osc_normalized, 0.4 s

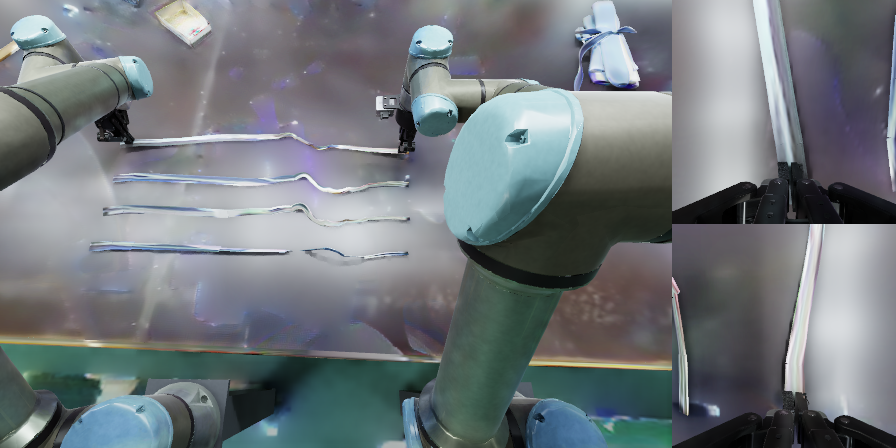R 641 -167 25, 0 0 -100, 100 -3 0, 4. L 662 567 27, 0 0 -100, -100 3 0, 4. Camera 81 7 765, 42 0 -91, 1 -100 0

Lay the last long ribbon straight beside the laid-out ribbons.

[0.001, -0.028, -0.001, 0.000, 0.000, 0.000, 1.00, -0.002, 0.030, -0.002, 0.000, 0.000, 0.000, 1.00]
